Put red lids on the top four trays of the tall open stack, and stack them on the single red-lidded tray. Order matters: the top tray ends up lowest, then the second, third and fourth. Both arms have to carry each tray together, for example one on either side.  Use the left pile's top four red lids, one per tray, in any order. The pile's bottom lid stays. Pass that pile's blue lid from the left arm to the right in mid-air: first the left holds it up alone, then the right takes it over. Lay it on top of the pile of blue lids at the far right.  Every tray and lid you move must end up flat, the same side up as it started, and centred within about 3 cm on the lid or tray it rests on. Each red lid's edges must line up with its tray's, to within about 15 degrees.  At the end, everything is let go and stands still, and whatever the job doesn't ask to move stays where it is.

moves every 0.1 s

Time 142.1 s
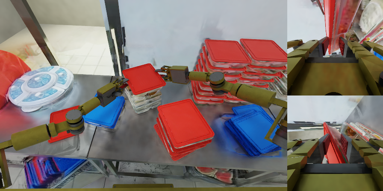C550 R520639419430541559531591473027e628590308 L474639400554522581487598482027e364618284 E500549

R507464488e523476500 L506464489e493492505
R511471486501498499500 L511471485500502499500
R514477482 L514476483500504499500
R521485475500497500500 L520484477500505500500
R526491470500496500500e532506477 L525490473500505500500e511513492
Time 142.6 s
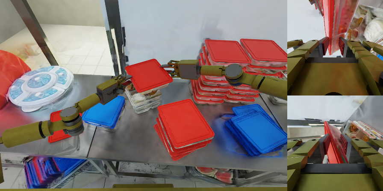C550 R528624409428541556533591476026e643581303 L481626390558522578486598483027e362614287 E500549

R532496466500496500500e534513470 L530495469500506500500e517522486
R536498462500494500507 L534499465499506498507
R538501459499494500500 L535499463500507499500
R538500460500495500500 L534499462500507500500
R535501458500496500500 L533499461500506500500e521520484
